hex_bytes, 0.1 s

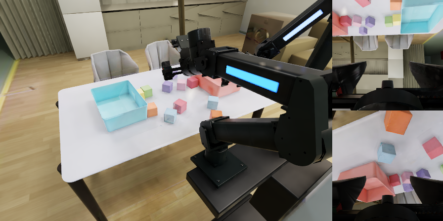R 327 456 779, -18 83 53, -98 -12 -15, 84. L 45 285 604, -32 48 82, -93 0 -37, 84. Camera 675, 0 62 78, 100 0 0

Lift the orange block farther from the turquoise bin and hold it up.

8A28638EB874945877000800800800800800800000
